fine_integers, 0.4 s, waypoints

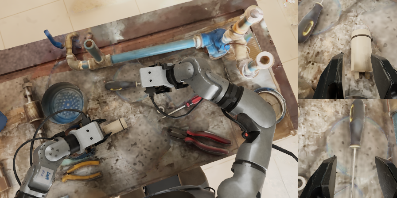R 345 -47 59, 23 62 -75, 97 -15 17, 47. L 254 101 51, 21 -74 -64, -98 -16 -13, 33. Camera 160 3 761, 19 -6 -98, -30 -95 0
34510,-4676,5880,-19729,-17990,-8884,4681,25357,10125,5086,18501,-16715,9966,3288

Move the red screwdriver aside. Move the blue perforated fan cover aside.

29545,-11224,6445,-20907,-22094,-3400,4748,27690,14091,7752,21790,-15551,6950,3034
